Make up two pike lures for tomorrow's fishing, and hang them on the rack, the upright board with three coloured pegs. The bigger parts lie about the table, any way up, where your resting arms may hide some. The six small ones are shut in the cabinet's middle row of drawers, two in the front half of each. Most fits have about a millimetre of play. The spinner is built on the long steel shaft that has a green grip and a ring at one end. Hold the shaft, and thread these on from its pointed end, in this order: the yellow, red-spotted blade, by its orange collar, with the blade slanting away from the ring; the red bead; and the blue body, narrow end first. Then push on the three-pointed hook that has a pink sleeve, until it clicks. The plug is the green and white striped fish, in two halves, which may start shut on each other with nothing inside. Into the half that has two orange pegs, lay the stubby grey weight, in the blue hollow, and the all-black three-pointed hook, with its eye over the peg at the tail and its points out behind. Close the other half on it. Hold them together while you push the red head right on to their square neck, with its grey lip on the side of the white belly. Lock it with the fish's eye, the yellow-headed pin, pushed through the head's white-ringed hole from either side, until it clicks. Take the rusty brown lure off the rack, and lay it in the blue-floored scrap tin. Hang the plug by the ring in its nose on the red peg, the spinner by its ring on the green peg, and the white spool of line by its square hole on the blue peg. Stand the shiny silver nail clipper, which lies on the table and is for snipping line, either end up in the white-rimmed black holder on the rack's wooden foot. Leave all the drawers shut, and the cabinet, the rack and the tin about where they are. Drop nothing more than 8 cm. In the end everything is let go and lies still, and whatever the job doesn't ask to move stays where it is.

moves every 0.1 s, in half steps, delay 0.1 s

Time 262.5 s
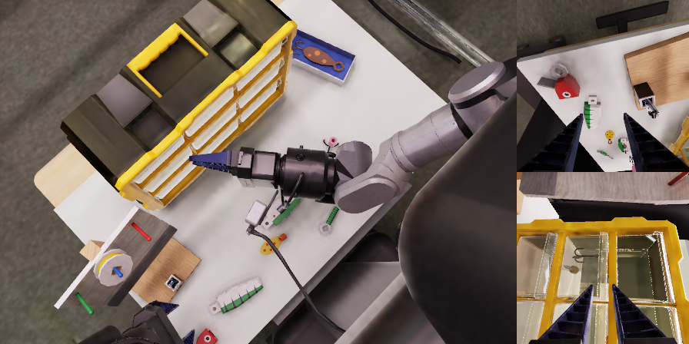C579 R469701294400508505493400501027e582648299 L465732223521596519444496583054e456619161

R489502503
R487502502
R489502500
R489502500
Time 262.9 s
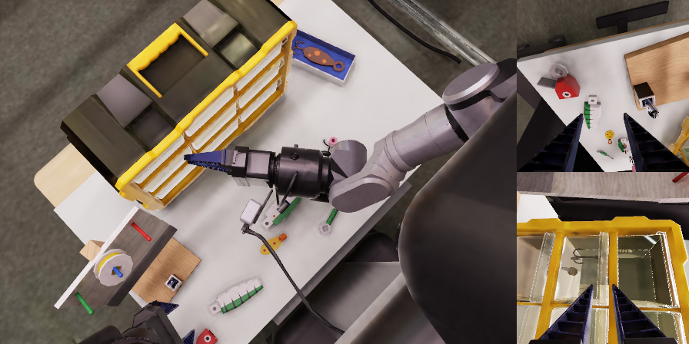C579 R467701295400508505492400500027e580648298 L465732223521596519444496583054e456619161

R490502502
R496502502
hold
hold
